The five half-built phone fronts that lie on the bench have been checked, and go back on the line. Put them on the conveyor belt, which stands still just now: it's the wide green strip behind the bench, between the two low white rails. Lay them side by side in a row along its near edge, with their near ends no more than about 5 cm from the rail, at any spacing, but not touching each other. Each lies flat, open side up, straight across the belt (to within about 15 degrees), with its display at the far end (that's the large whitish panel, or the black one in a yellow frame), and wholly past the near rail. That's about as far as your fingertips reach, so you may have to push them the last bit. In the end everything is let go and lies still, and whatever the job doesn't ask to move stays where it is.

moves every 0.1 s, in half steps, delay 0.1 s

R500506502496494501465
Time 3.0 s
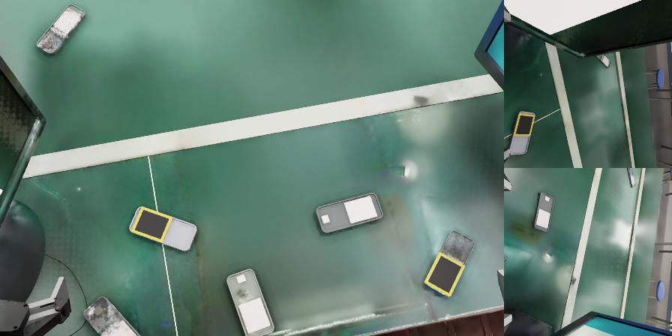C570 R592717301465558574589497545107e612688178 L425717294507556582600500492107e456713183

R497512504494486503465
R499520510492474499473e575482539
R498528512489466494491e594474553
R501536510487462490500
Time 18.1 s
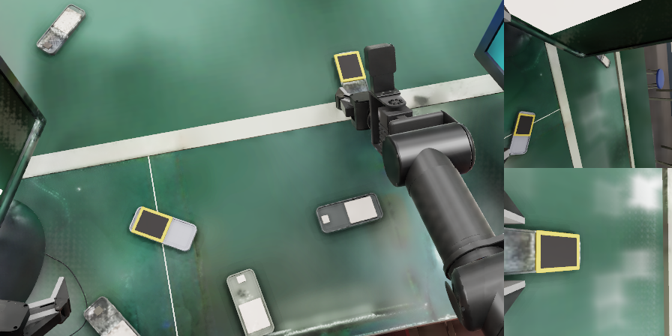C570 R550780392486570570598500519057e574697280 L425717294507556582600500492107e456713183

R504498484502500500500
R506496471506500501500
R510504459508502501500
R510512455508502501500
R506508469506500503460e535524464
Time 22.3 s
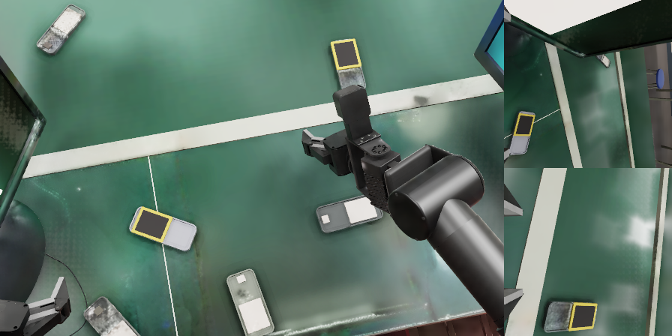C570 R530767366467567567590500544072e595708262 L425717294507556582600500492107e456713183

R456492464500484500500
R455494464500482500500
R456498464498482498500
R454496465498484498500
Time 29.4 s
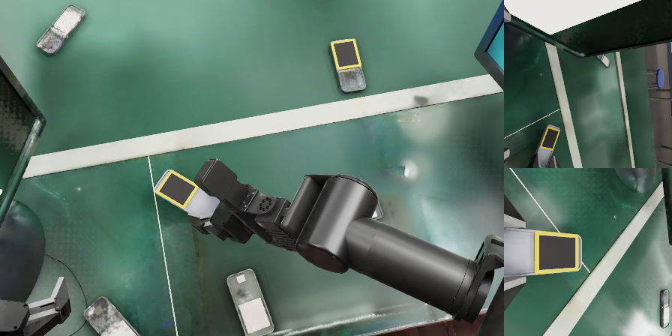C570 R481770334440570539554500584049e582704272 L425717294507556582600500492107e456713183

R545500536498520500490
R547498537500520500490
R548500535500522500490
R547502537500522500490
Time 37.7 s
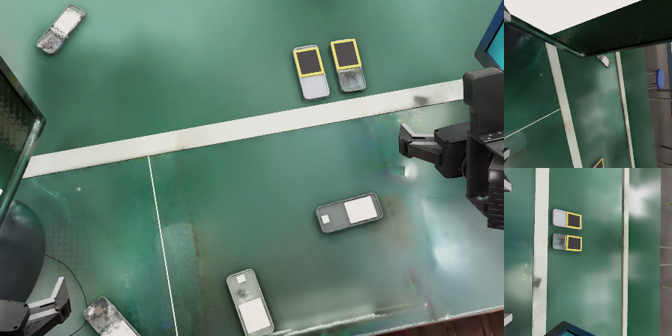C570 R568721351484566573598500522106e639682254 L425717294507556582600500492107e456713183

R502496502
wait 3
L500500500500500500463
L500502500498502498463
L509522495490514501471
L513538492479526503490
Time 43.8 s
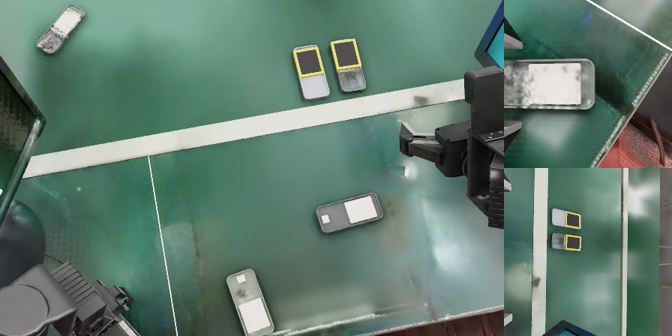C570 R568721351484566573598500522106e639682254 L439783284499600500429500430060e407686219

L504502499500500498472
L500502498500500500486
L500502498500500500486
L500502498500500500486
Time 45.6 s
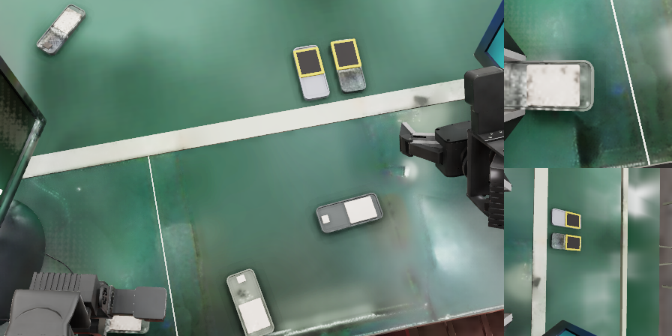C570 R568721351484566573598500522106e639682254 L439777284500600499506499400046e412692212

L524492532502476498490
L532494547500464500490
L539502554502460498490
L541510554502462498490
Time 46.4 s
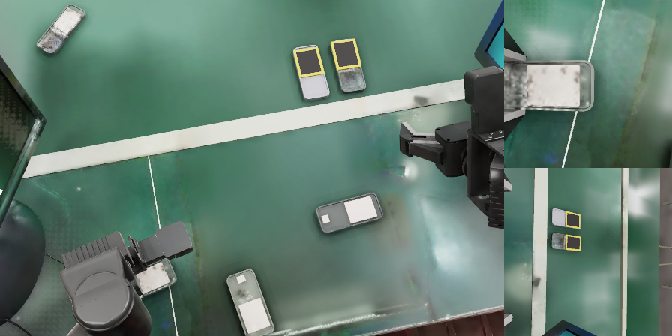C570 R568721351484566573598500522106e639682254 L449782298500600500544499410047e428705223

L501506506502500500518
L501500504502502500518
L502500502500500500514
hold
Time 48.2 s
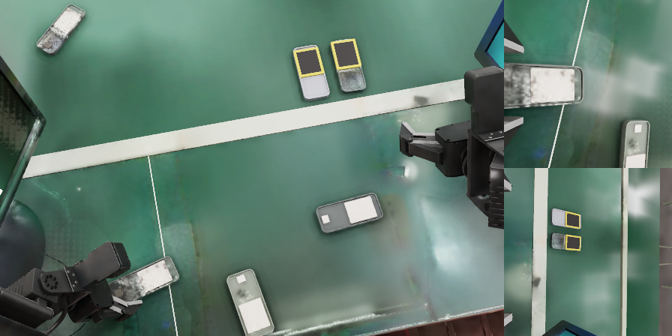C570 R568721351484566573598500522106e639682254 L449779299554580525542500409063e423703205

L489506494514496470500
L493506495506496483469
L494506497501498496469
L500498502502500500478
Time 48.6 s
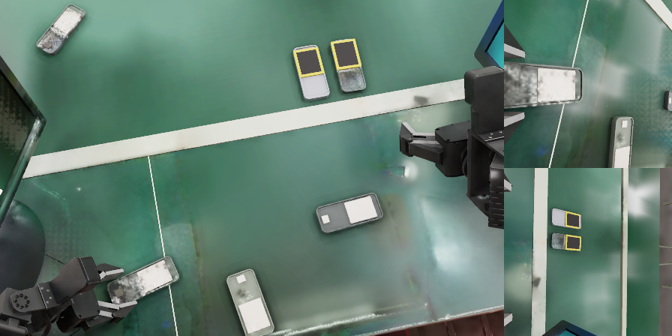C570 R568721351484566573598500522106e639682254 L447780298564571531544500410050e424704205

L500498502500500500486
L500498500500500500486
L500498500500500500486
L498488502
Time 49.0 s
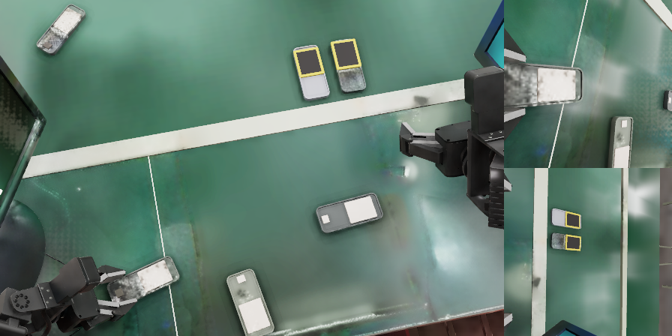C570 R568721351484566573598500522106e639682254 L447780298564571531544500410046e424704204

L498480500
L498466500
L500458498
L498472498
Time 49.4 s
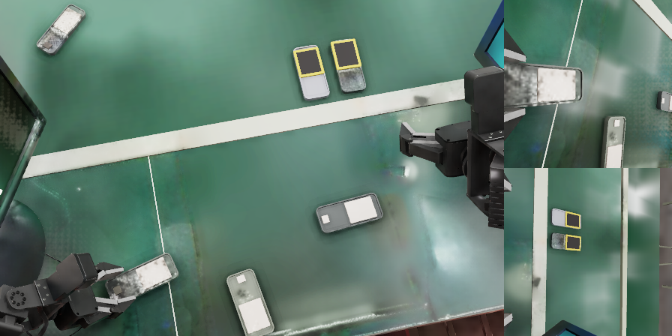C570 R568721351484566573598500522106e639682254 L447774298564571531544500410046e423703203

L499492496
L501502496
hold
hold
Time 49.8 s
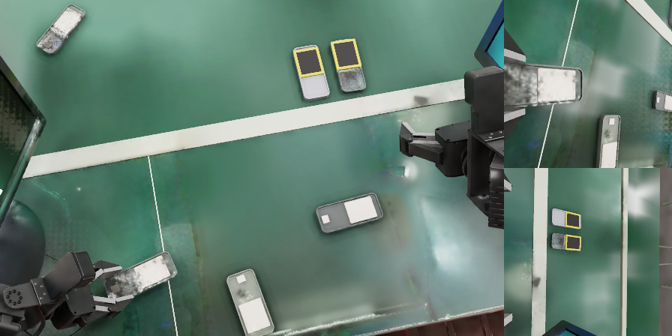C570 R568721351484566573598500522106e639682254 L447773298564571531544500410046e422702202

L496494512500492500490
L493490523500484500490
L492486541502476500490
L491488553502472498490
L490488557502470498490
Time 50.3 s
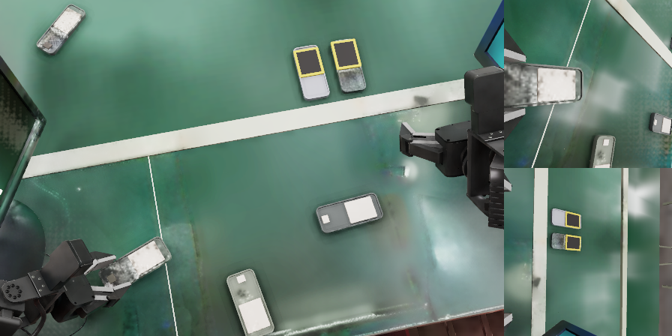C570 R568721351484566573598500522106e639682254 L445771305558571540558500418046e424704202

L488486561500468500490
L488486561502468500490
L487488563504468499490
L488492561502468498490
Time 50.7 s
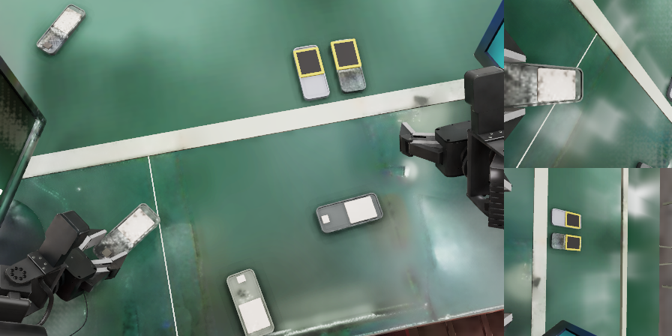C570 R568721351484566573598500522106e639682254 L441770317546571553576500434046e430707206

L487492563500468500490
L487492563500468500490
L489494565502468498490
L487498563502468498490
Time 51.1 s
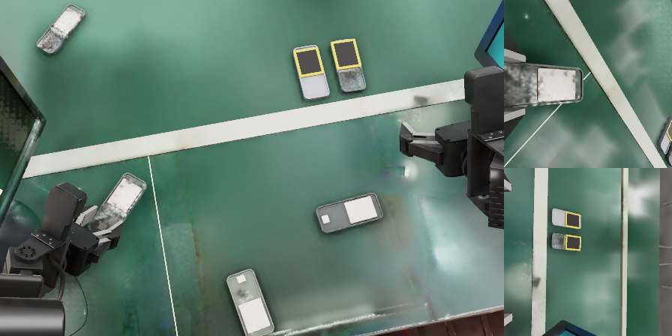C570 R568721351484566573598500522106e639682254 L438769329532571562589500454046e437711213

L488498561502468498490
L487498563502468500490
L489500563500470500490
L490500561500470498490
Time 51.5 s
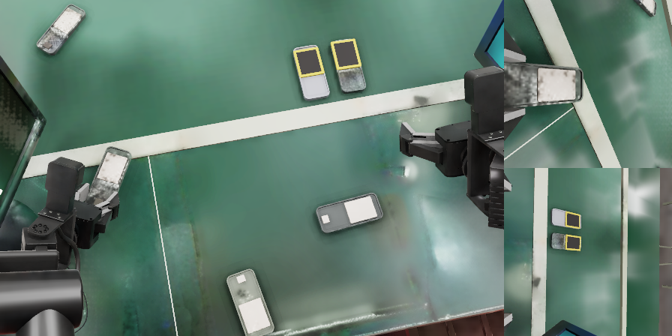C570 R568721351484566573598500522106e639682254 L435771340517571568597500476046e444712223

L487500563502468498490
L490504561502468498490e520488557
L492506561502468498490e514482558
L486508559500470500490
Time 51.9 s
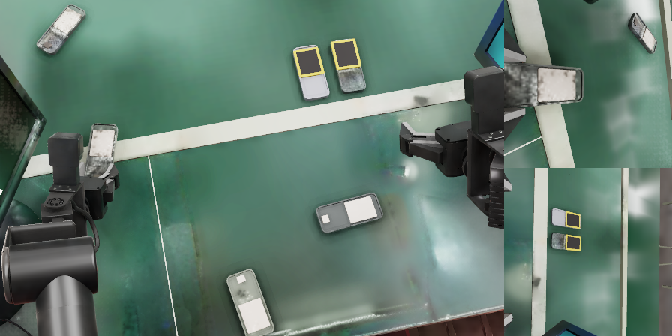C570 R568721351484566573598500522106e639682254 L431772352499571571600501500046e451710235

L492508561500470498490
L494508560502474498490
L496510560502480498490e501458569
L495514548500490498490e483456562
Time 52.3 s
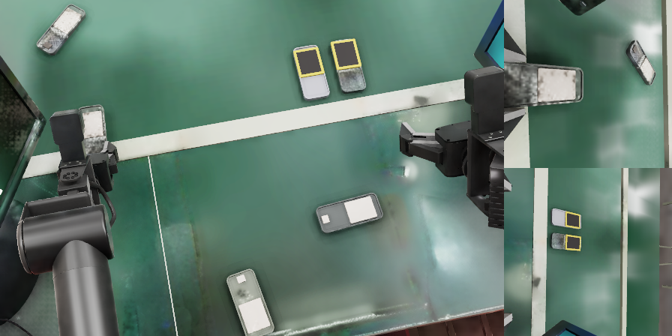C570 R568721351484566573598500522106e639682254 L429776363487571570598499520046e454705247

L487510539
L488508529
L495504522
L502502516
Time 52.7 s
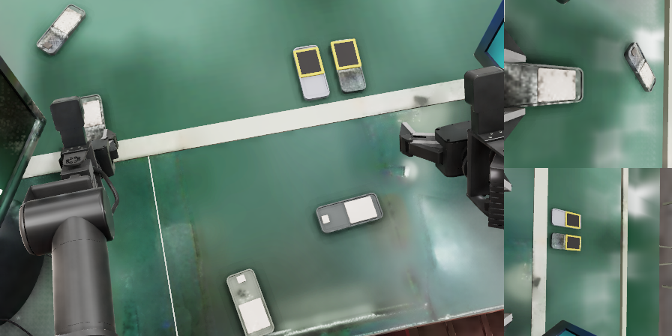C570 R568721351484566573598500522106e639682254 L427778368486571569598499521046e452697257

L502500512
L503498508500500502514
L501498504500500502511
L504498503500500500508e492498499
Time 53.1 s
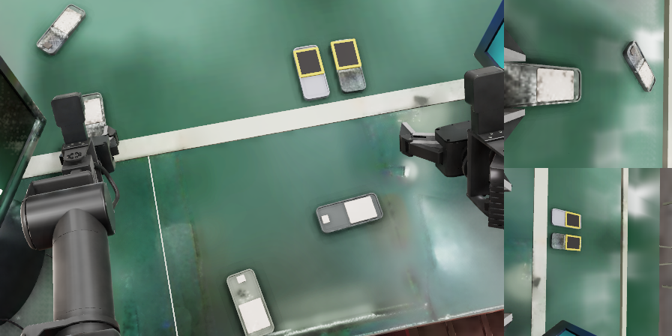C570 R568721351484566573598500522106e639682254 L427779369485571569598500521055e452694260

hold
L494498501
hold
hold
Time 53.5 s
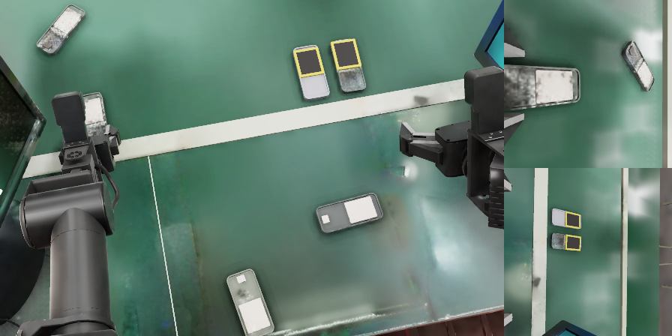C570 R568721351484566573598500522106e639682254 L427778370485571569598500521056e451695258

L506500483504500501500
L507498465508500501500
L509512449506500501500
L508518445506500501500
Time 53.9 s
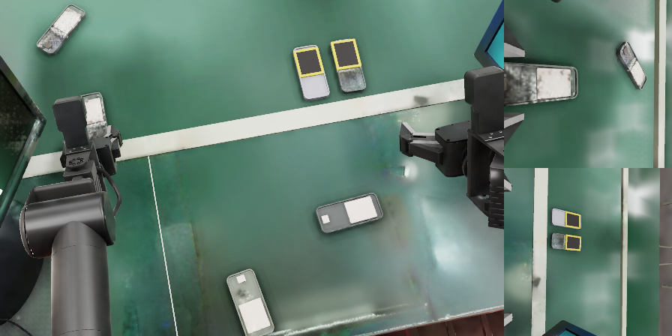C570 R568721351484566573598500522106e639682254 L428777365485567572598500521056e451702251

L507512463504500501460e481528447
L505512475500500500460e478512469
L501504490500502502470
L505502495500502500488
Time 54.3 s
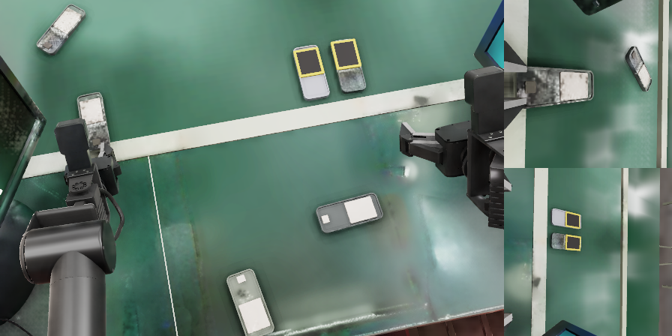C570 R568721351484566573598500522106e639682254 L429778361484565574598500521018e449706243

L503504505
L500504512
L499500520
L501498522
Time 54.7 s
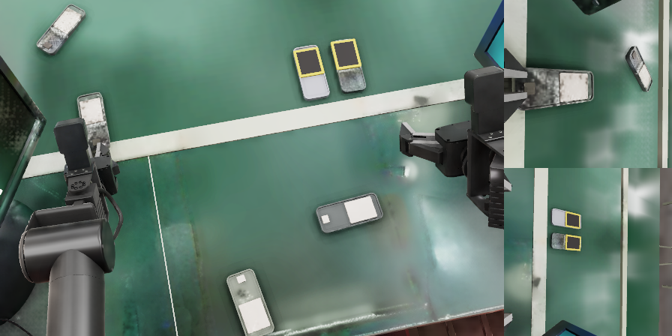C570 R568721351484566573598500522106e639682254 L428778362484566574598500521015e449705245

L501498522
L501500520e490478529
L502500518e488478527
L496500514
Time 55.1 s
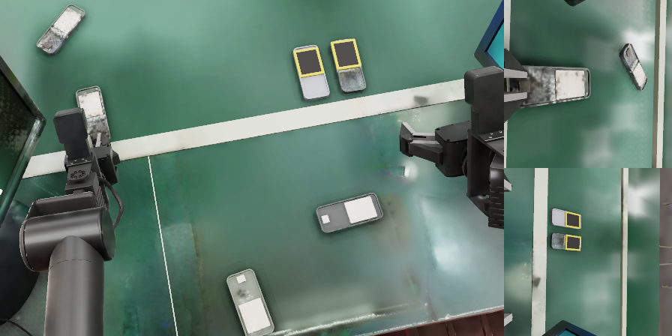C570 R568721351484566573598500522106e639682254 L428778367485565574598499520015e448701250

L497502510
L499502506
L501500508
L501500508
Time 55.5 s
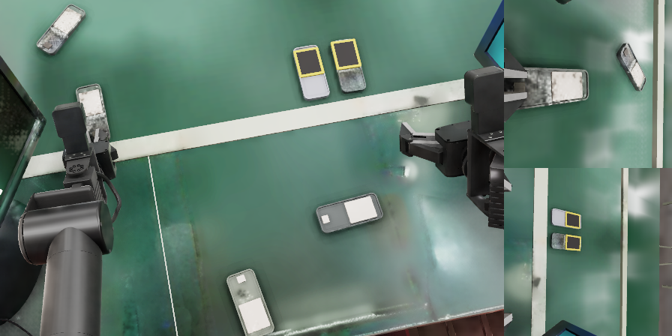C570 R568721351484566573598500522106e639682254 L427778368485565574598500521015e448699254

L501500508
L501502508
L501502504
hold
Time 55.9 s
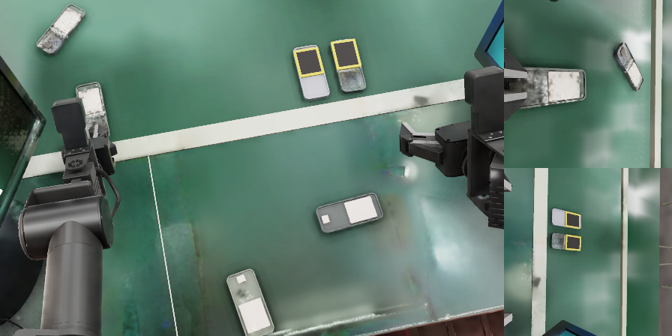C570 R568721351484566573598500522106e639682254 L427777370485565574598500520015e449697256

hold
hold
hold
hold
hold
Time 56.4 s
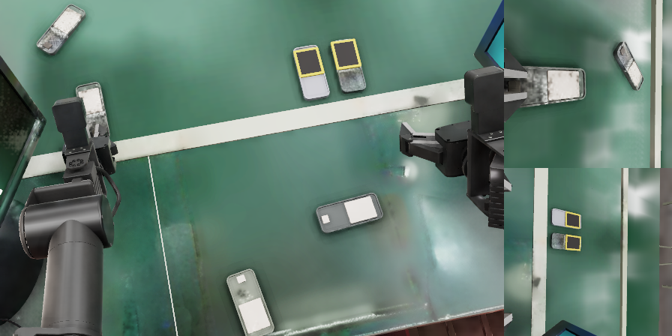C570 R568721351484566573598500522106e639682254 L427777370485565574598500520015e449697256

hold
L503496492
L504490486
L507482475500510500500
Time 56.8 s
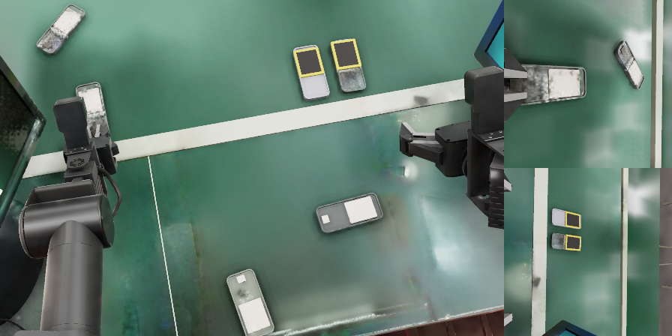C570 R568721351484566573598500522106e639682254 L428776369485566574598500520015e447699253

L511478463498522500500
L514478459496532501500
L516482460495538503500
L519482462495538503540
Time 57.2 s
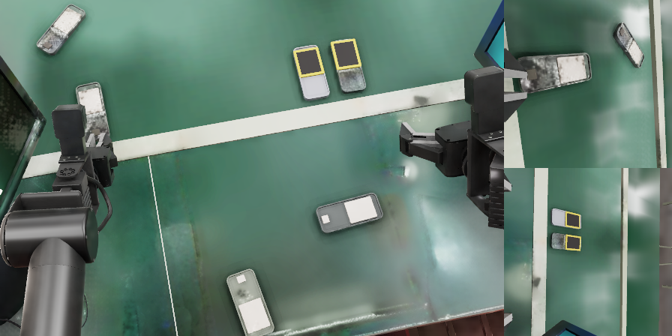C570 R568721351484566573598500522106e639682254 L433772362502568574600499498015e439702243

L519486462495538503540
L521486465495540503540e450482479
L519488464494538503528
L520484468495538503516
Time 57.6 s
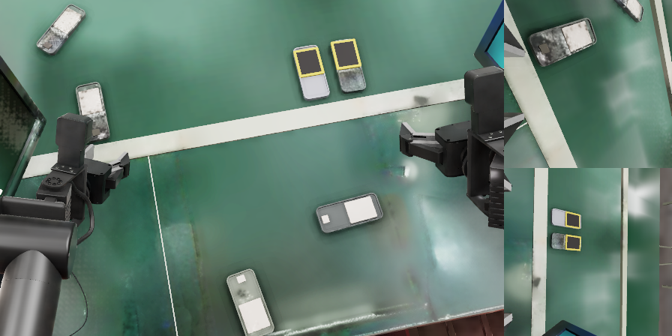C570 R568721351484566573598500522106e639682254 L438770354522571567595498470065e430700238

L524484471497540506507
L524486471497540506500
L526486471497538504500
L526488471497538504500
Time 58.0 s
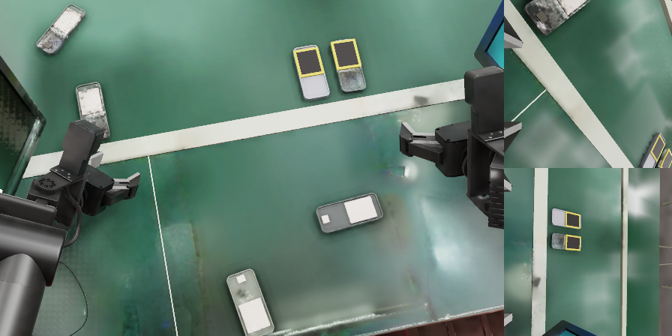C570 R568721351484566573598500522106e639682254 L445767347539574556583499444072e424696237

L528490472497540506500
L528490474497540506500
L528490474499538506500
L528492474499538506500
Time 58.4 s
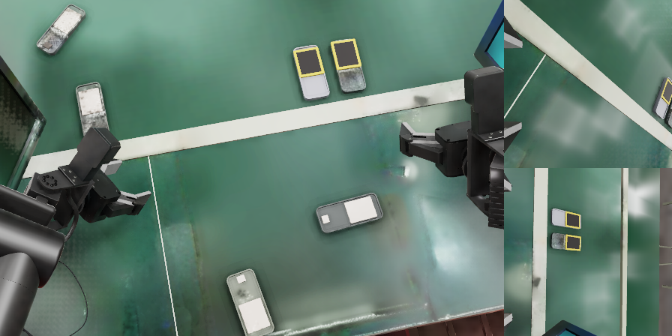C570 R568721351484566573598500522106e639682254 L452766340551576541563499423072e421693238

L530492472497538506500
L530492474499538506500
L528494474499538506500
L528496472499540506500
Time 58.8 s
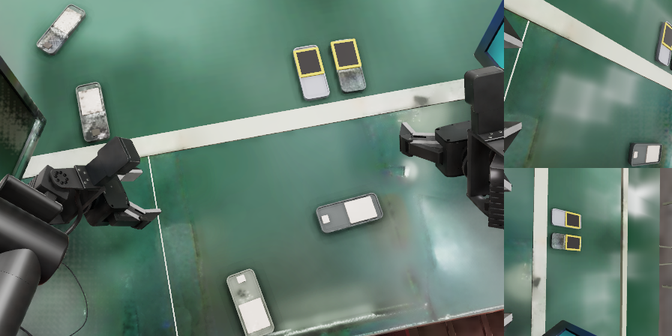C570 R568721351484566573598500522106e639682254 L458765333557579523539499408072e420691241

L530496474501540506500
L534496476501538506500e514502516
L536496475499538506500e518504519
L538496475499538504500
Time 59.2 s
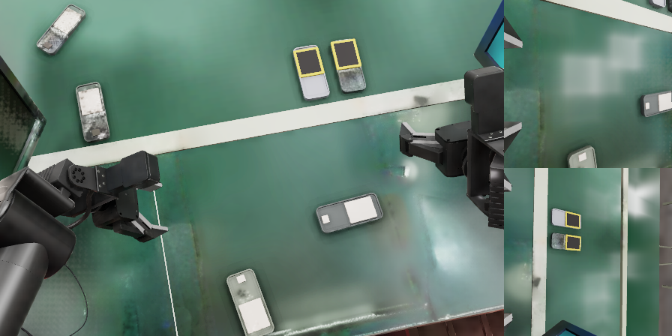C570 R568721351484566573598500522106e639682254 L465765327558581506511499401072e422690244

L536498475501540504500
L534498474501540504500
L534500474501538504500
L534500476503538506500
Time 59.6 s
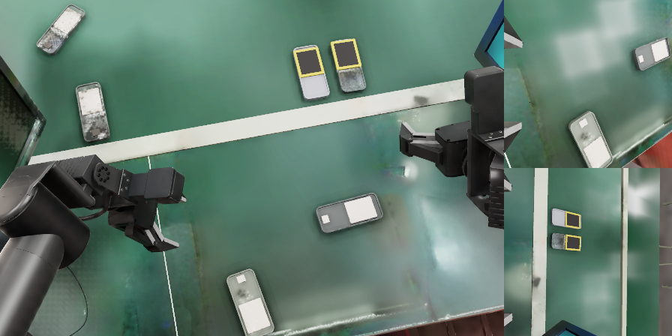C570 R568721351484566573598500522106e639682254 L472765320555583490482499402072e425689248

L536500475503540506500
L538500475503540505500
L536502475503540505500
L534502474503540505500
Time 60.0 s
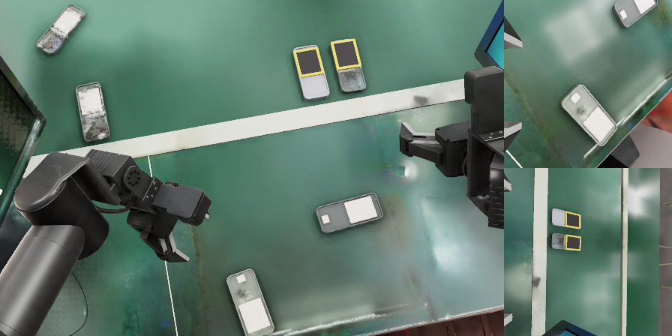C570 R568721351484566573598500522106e639682254 L479766314546586476455500411072e430689253

L536502475503540505500
L536504475503540505500
L536504475503540505500
L534504474505540505500
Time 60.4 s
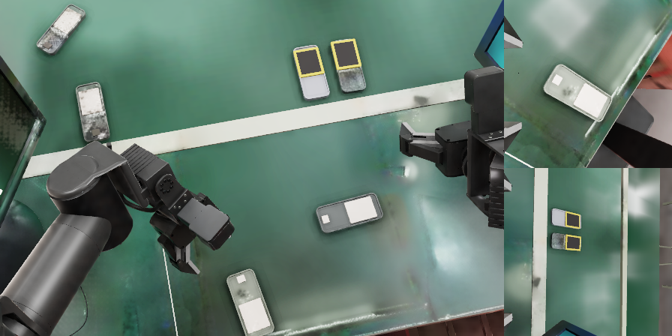C570 R568721351484566573598500522106e639682254 L486767308535587466431499428072e435689257

L536506475506540503500
L522504487502524500500
L518504488502520502500
L516504486504524503500
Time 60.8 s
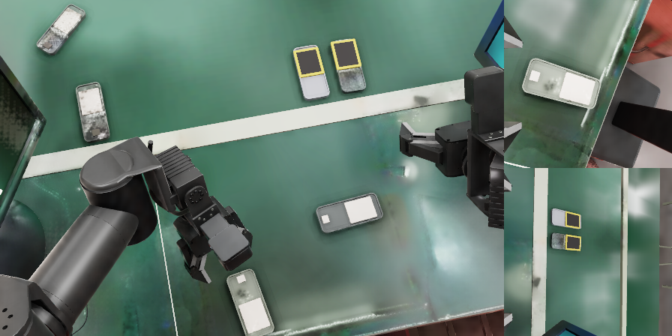C570 R568721351484566573598500522106e639682254 L490768304526589462418499443072e441689260

L523504483504524501500
L513502492502514500500
L509504493502512500500
L509504493502514502500
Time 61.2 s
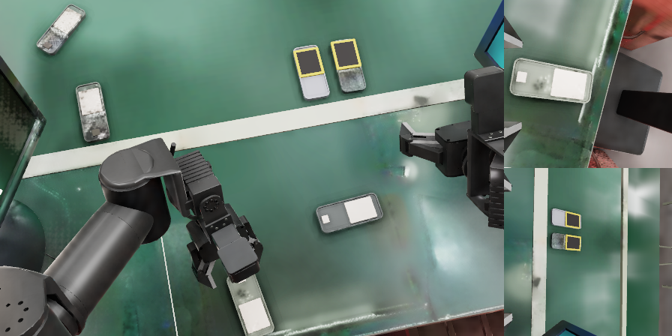C570 R568721351484566573598500522106e639682254 L493769302520590461411500454072e444689262

L511504493502512500500
L509502495502510500500
L507504495502510500500
L509502495502512500500
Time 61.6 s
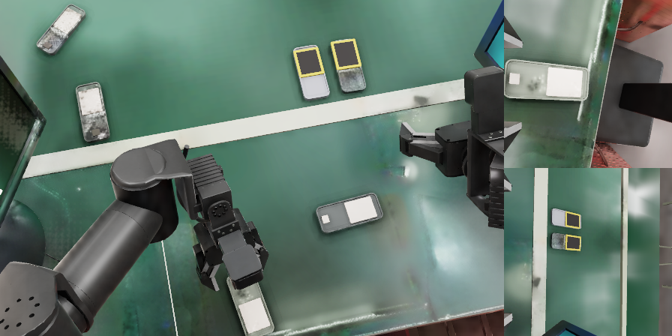C570 R568721351484566573598500522106e639682254 L495770300517590460408500461072e446689263

L509502495502510500500
L506502497502508500500
hold
hold
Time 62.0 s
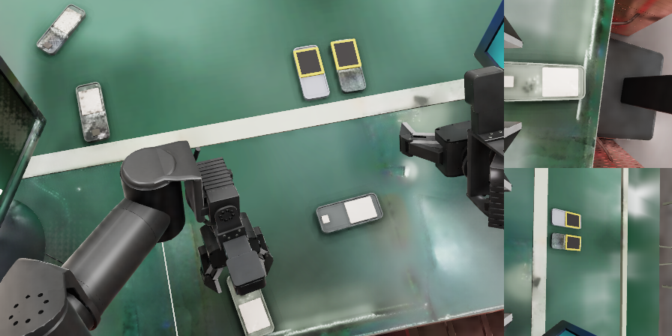C570 R568721351484566573598500522106e639682254 L496770299514590460406500466072e448689264

hold
hold
L502516502
L506532503
L506546499
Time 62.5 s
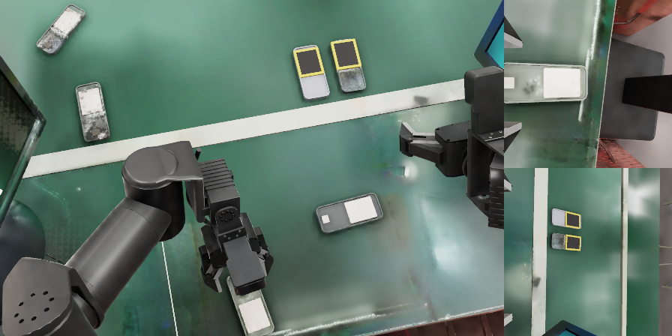C570 R568721351484566573598500522106e639682254 L496774300515591460406500466072e451689264

L504548499
L502532498500498502500
L502516500
L500512500
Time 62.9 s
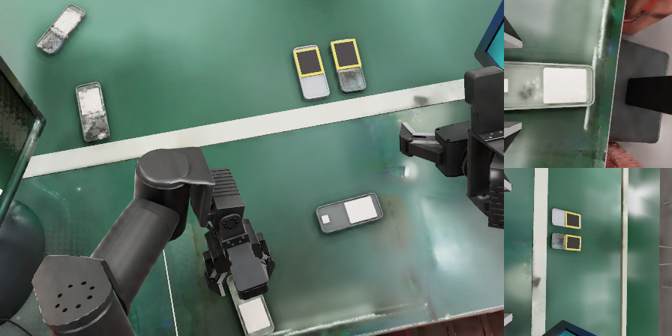C570 R568721351484566573598500522106e639682254 L497781300515591461406500465072e459689266

L500506500498500500462
L500502500500500500462
L500500502500500500473
L498500498500500500486
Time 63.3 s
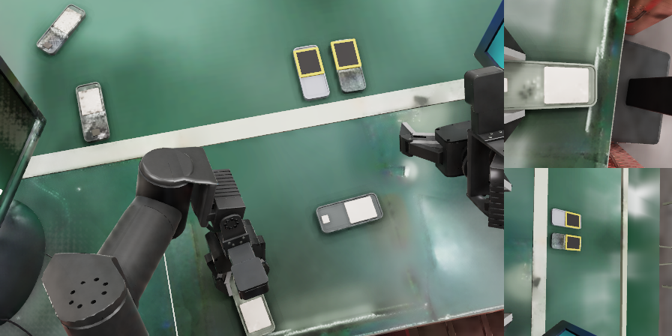C570 R568721351484566573598500522106e639682254 L497781299515590460406500465049e462688267

L500500500500500502486
L500500498500500500486e502498500
L500490500
L498480500
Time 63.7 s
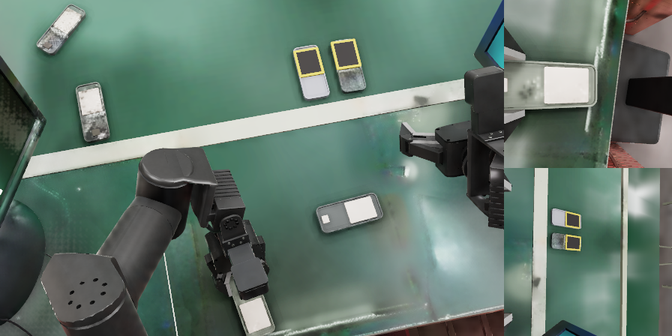C570 R568721351484566573598500522106e639682254 L497781300514591460406500466049e459688266

L500466500
L500456498
L500472500
L500492500
